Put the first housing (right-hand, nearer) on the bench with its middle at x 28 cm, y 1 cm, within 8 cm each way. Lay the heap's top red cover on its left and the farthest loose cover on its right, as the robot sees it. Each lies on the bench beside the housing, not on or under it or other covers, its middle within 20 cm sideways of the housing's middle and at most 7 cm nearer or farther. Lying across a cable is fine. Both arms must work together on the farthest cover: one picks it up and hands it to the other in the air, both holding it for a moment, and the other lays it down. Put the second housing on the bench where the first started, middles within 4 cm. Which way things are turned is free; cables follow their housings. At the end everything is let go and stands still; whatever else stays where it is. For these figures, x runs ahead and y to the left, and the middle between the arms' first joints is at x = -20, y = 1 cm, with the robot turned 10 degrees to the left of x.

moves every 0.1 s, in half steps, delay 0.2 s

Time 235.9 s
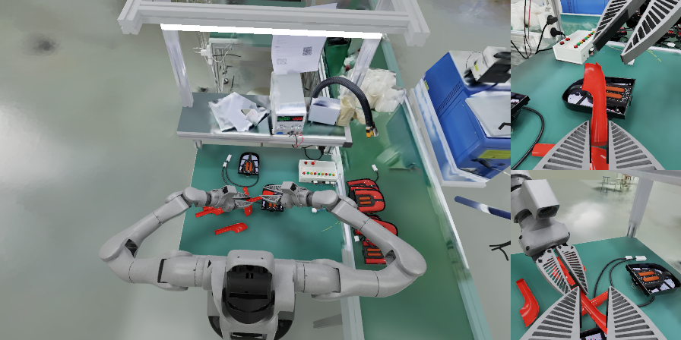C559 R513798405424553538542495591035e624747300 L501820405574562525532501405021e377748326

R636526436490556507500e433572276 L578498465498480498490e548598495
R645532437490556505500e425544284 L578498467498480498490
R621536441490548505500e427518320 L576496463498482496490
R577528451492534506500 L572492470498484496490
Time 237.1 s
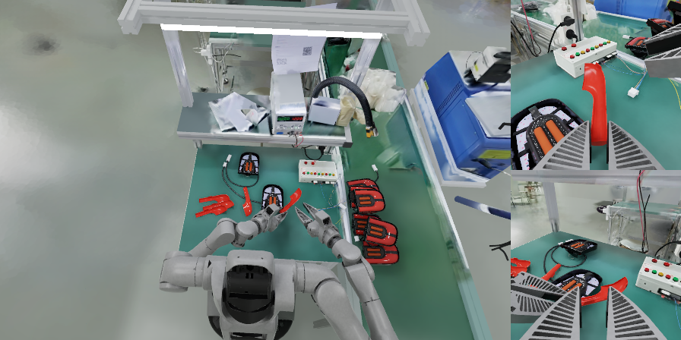C559 R557798387461546580590500544035e591757234 L541821391556562555569501428021e421793322

R573504474502530502500 L539536488500490498490
R571504474502530502500 L529550490
R543504483500518500500 L514538495
R539502486500514500500 L506530498e503504486
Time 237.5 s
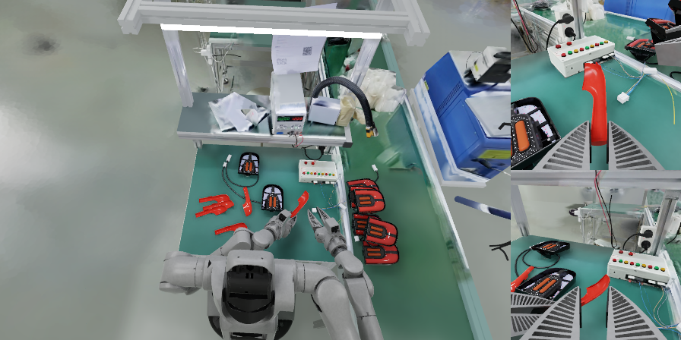C559 R571799383478544587597500525035e579752225 L551825388552561559575499434021e432797318

R541502486500516500500 L506530498e501504482
R543502483502518500500 L509536489
R527502488502512498500e485478487 L508524492
R525500490500508498500e495480490 L502520496
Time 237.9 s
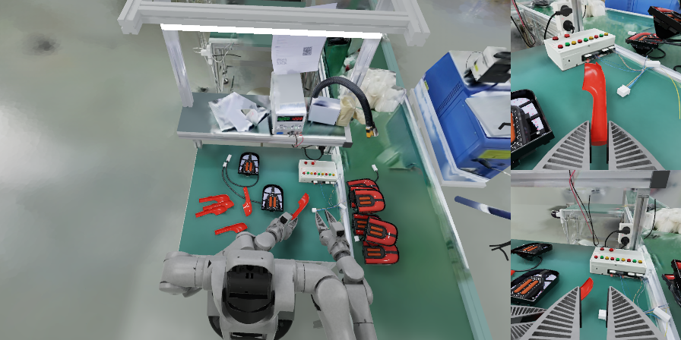C559 R579799380488543590599501513035e572749221 L553832388552561560576500435021e432797316

R521504489498508500500 L502516496
R521504491500508500500 L502516496
R514502491500506502500 L502512496
R516502493500506500500 L502510498
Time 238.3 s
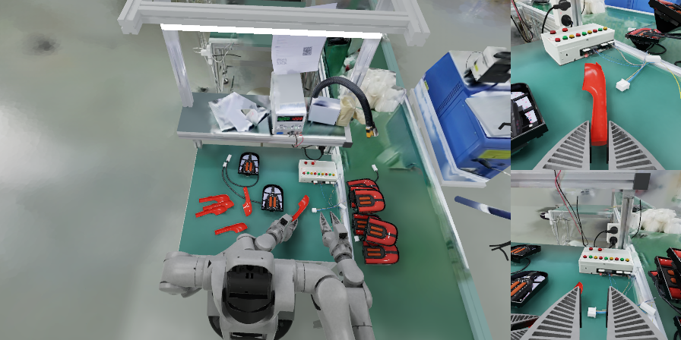C559 R584799379494542590600500507035e569747220 L553836388552561560576499435021e431797316

R516502493 L502508498e503502490
R510500495500504500500e502488496 L502506498e505502490
R510502493 L504512492
R508504494500504500500 L502514494
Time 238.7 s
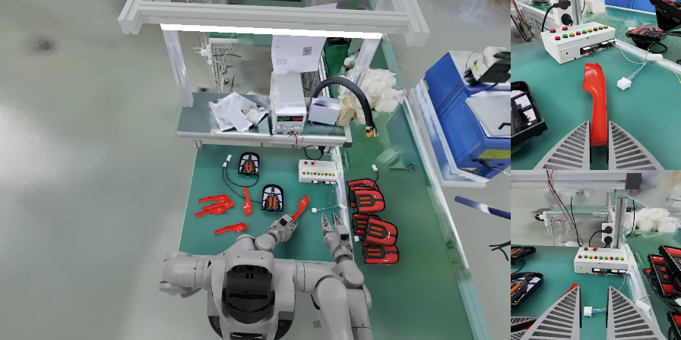C559 R586799378497542591600501503035e567746219 L553837388552561560576500435021e431797316

R506504494 L502510494
R506502496 L502506496498500500514
L502502496498500500513
L502502496498500500512
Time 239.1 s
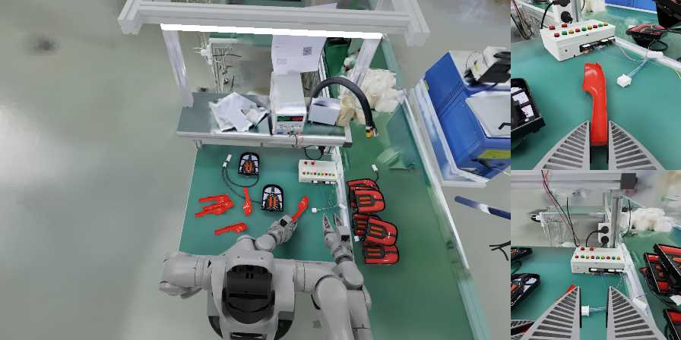C559 R587799377499542591600501501035e567745219 L553839388552561560576499435021e431797315

L502502494
L500502494
L500502496
hold
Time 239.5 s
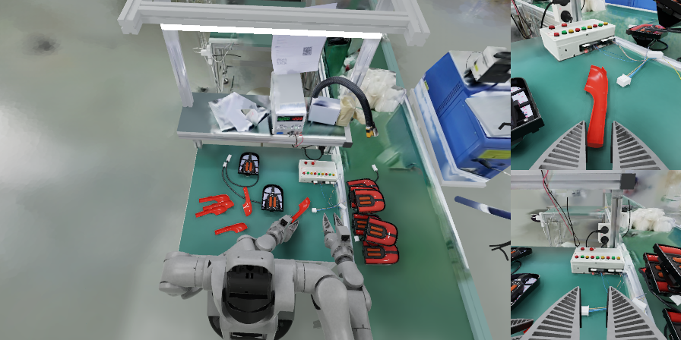C559 R587799377499542591600501501035e567745219 L553839388551562560576499435032e431797315

hold
hold
hold
hold
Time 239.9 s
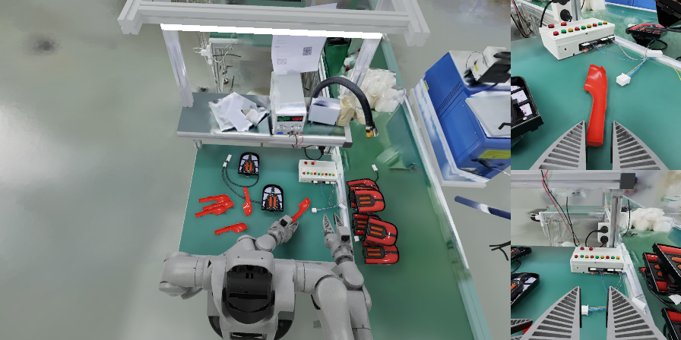C559 R588799377499542591600501501035e567745218 L553839387552562559576499435032e431797315

L498492496
L496482494
L491460486502500498500
L487442481
L483434477506502496517
L485428477510502491517
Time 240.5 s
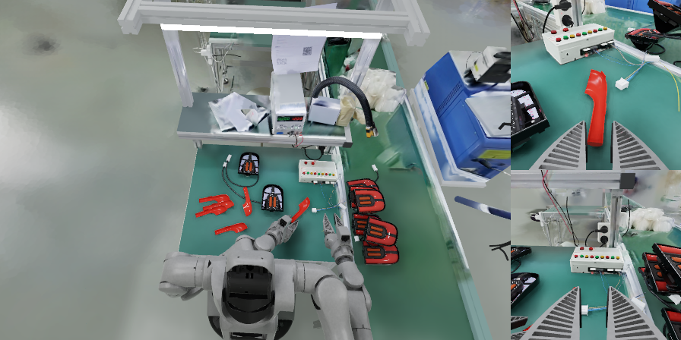C559 R588799377499542591600501501035e567745218 L552833386552561560576499435032e430797313

L483432477512500491509
L481434483512498491500e472498470
L485452491510498491500e478498473
L493470490506500494500
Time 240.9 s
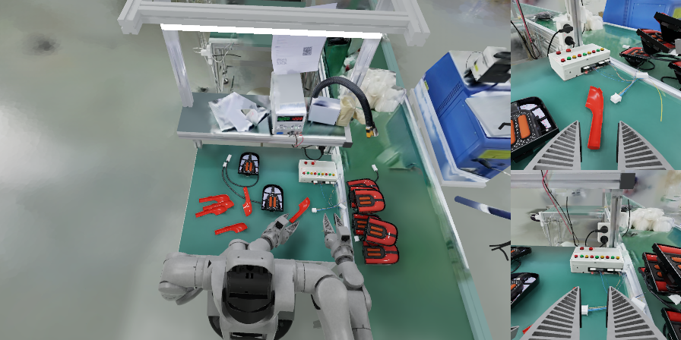C559 R588799377499542591600501501035e567745218 L548819381555555563576499435048e427797309

L498486494
L500494500
L500498502
L500498504
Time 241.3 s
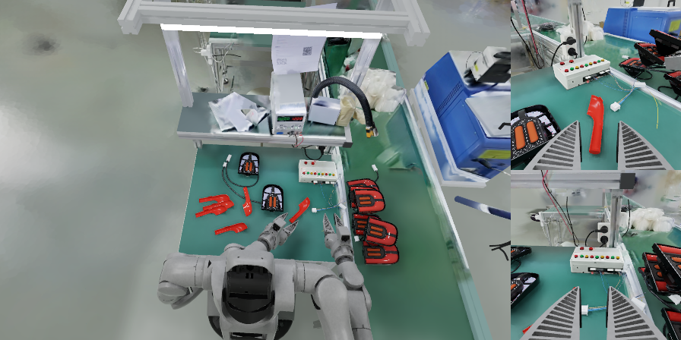C559 R588799377499542591600501501035e567745218 L547814379557551565576499435048e424797306

L500498504
L500498504
L500498502
hold
hold
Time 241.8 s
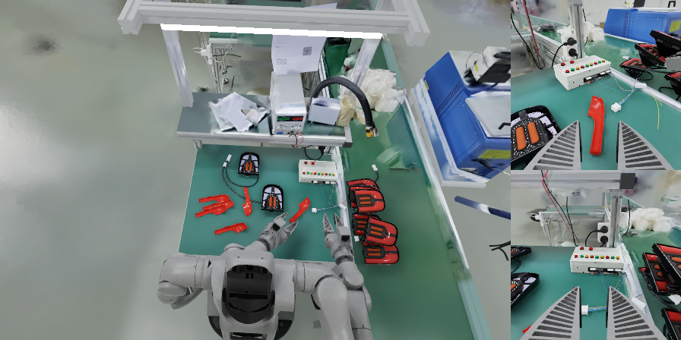C559 R588799377499542591600501501035e567745218 L547814380557550565576499435048e424797306

hold
hold
hold
hold
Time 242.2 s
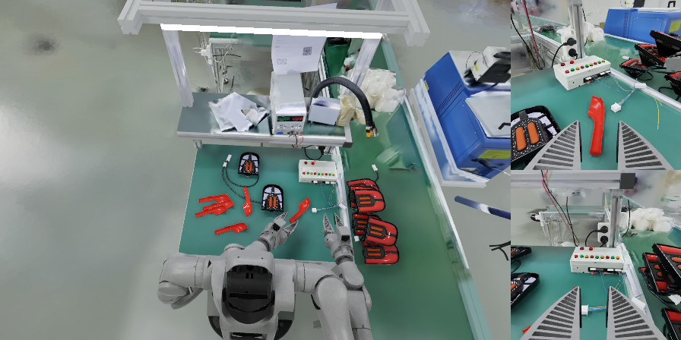C559 R588799377499542591600501501035e567745218 L547814380557550565576499435048e424797306

hold
hold
hold
hold
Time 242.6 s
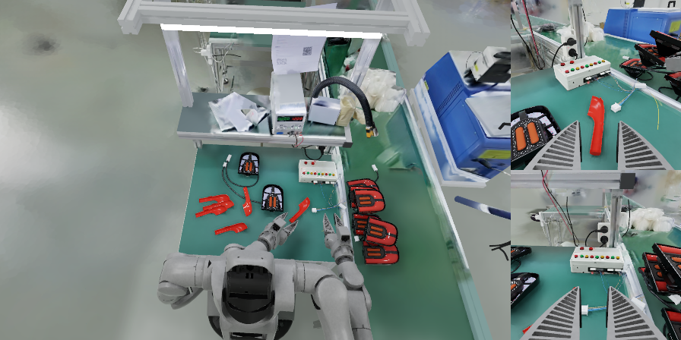C559 R588799377499542591600501501035e567745218 L547814380557550565576499435048e424797306

hold
hold
hold
hold
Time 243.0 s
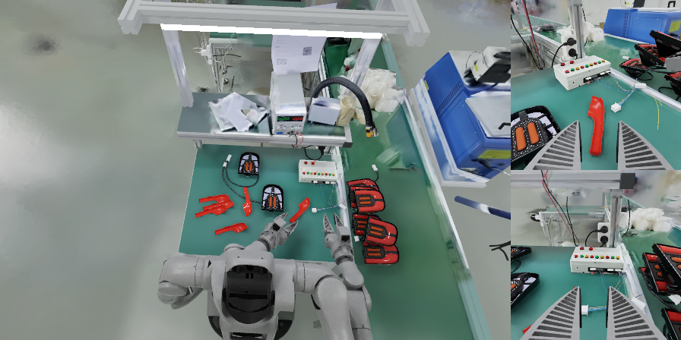C559 R588799377499542591600501501035e567745218 L547814380557550565576499435048e424797306

done
